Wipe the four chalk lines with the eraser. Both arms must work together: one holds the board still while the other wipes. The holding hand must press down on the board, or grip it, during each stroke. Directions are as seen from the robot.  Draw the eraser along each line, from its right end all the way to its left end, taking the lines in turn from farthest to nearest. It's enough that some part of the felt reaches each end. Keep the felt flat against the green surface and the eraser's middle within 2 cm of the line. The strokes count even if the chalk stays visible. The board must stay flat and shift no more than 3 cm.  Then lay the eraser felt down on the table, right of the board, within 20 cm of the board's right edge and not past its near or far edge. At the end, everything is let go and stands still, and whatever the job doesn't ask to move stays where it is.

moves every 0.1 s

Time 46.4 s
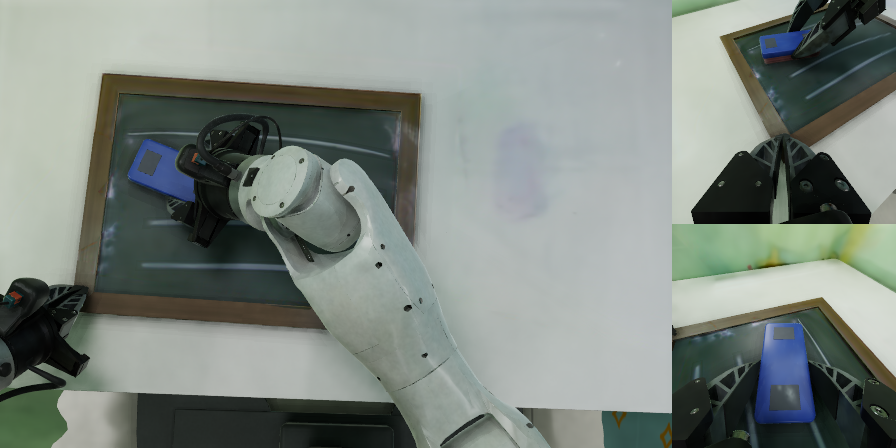C579 R455737312435571527539500592057e538698229 L426737278533581548582501442000e429682172

R495499499 L499503497
R496499500 L500503497
R495499501 L500503497
R494499500 L499503497
R495499501 L499503497
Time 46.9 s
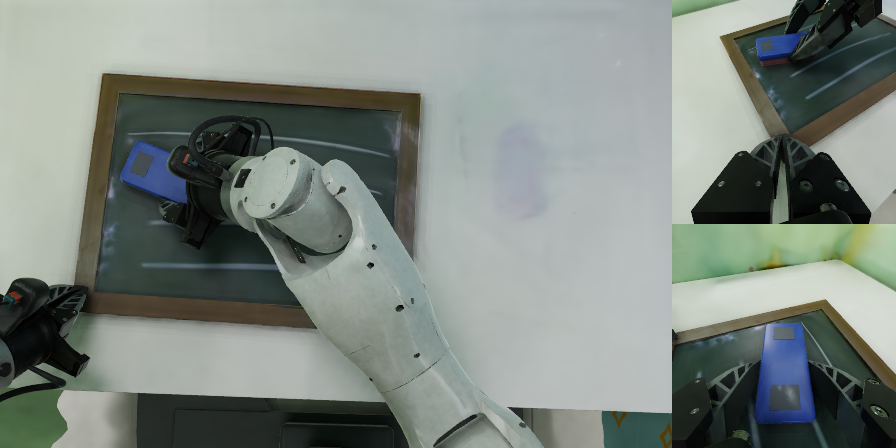C579 R453737312435571527539500592057e537698229 L426737278533581548582501442000e429682172

R497499501 L500503497
R498499501 L500503497
L499503497
L499503497
L500503497
L500503497
L499503497
L499503497
R503492500 L500503497
R505485499500499501490 L500503497
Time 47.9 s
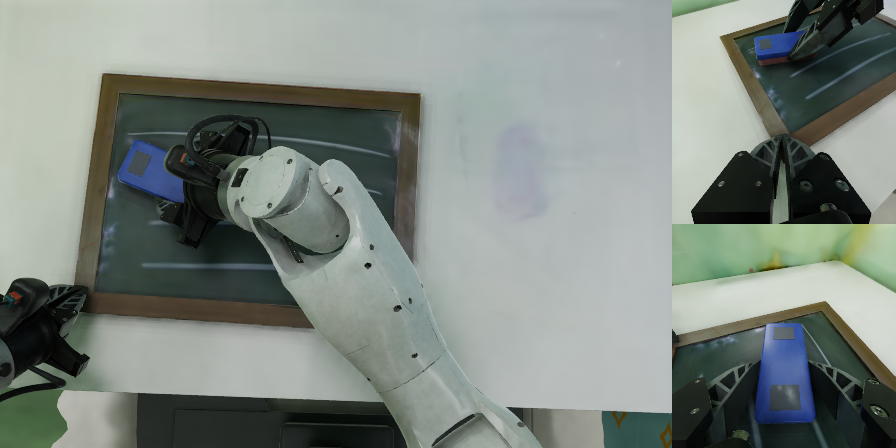C579 R453735311435571527539500592057e537698229 L426737278533581548582501442000e429682172

R517483495 L499503497
R528486493 L499503497
R536495491501499499490 L500503497
R538501489 L500503497
R539503489e522505480 L499503497
